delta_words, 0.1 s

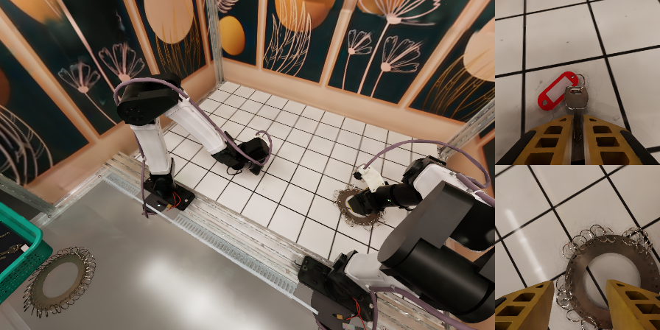R 341 557 300, -29 88 38, 85 5 53, 45. L 45 620 507, 41 70 59, 78 7 -62, 6. Camera 637, 0 79 62, 100 0 0

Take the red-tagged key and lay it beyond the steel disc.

R left 14 up 20 away 43 tipaway 6 ccw 7 tipleft 6 close 1 L right 52 up 62 away 4 cw 17 tipright 4 close 6
